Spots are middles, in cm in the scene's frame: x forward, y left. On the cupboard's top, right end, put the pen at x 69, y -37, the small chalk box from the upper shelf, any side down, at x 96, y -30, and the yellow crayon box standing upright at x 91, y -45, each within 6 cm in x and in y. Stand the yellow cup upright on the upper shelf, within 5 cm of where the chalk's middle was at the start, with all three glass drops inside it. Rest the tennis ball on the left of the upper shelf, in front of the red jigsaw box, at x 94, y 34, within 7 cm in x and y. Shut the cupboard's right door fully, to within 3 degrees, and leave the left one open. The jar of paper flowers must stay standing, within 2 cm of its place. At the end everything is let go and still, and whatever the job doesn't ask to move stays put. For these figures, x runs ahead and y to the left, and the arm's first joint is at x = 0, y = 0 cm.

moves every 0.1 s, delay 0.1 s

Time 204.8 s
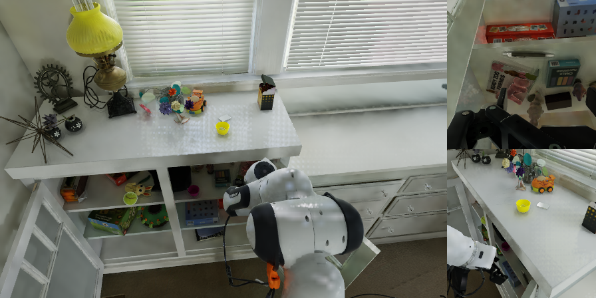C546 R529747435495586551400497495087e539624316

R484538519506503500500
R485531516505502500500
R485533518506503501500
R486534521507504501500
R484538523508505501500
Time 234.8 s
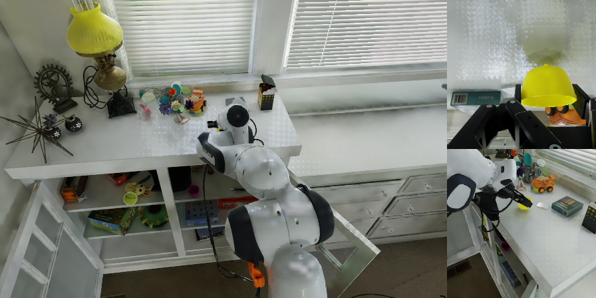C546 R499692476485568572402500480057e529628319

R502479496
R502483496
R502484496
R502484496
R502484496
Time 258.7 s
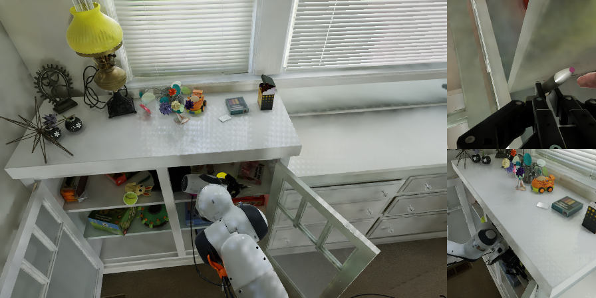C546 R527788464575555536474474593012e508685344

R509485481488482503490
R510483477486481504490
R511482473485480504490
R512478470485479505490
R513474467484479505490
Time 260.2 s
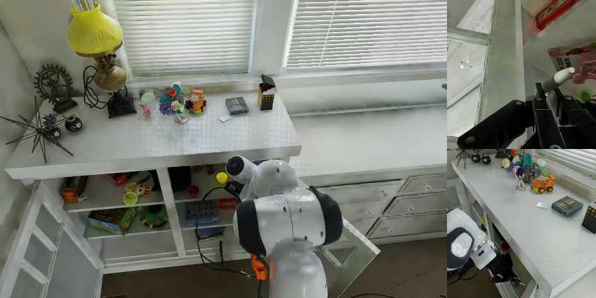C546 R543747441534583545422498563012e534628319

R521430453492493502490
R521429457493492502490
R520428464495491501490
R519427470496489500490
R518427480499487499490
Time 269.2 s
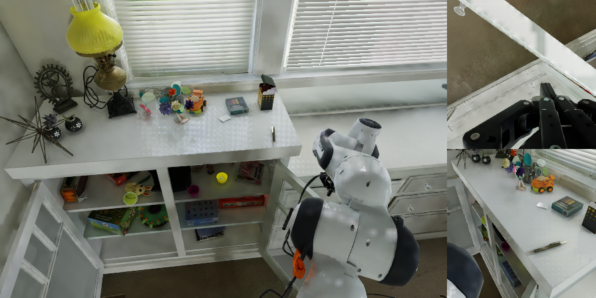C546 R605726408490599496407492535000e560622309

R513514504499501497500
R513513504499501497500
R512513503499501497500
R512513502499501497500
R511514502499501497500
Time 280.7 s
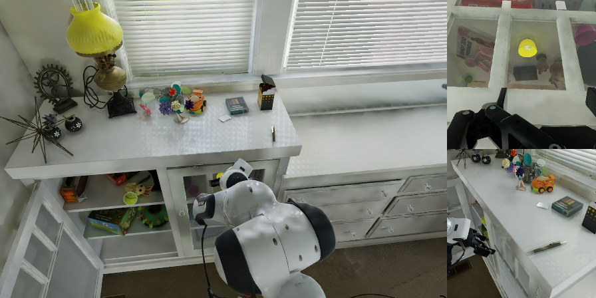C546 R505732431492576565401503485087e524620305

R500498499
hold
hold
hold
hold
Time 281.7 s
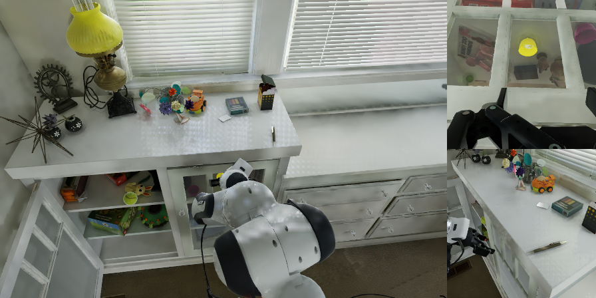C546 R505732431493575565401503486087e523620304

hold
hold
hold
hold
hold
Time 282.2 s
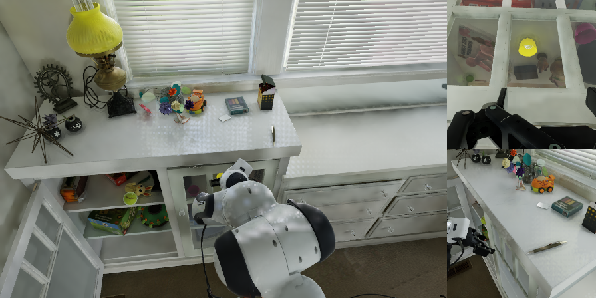C546 R505732431493575565401503486087e523620304

hold
hold
hold
hold
hold
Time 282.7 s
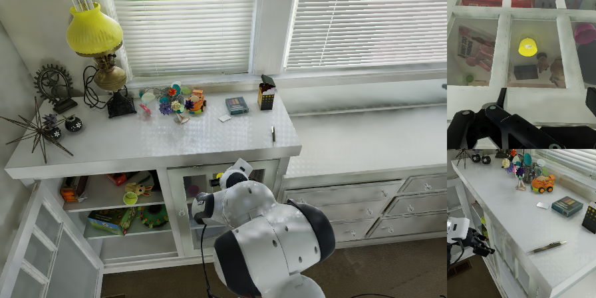C546 R505732431493575565401503486087e523620304

done
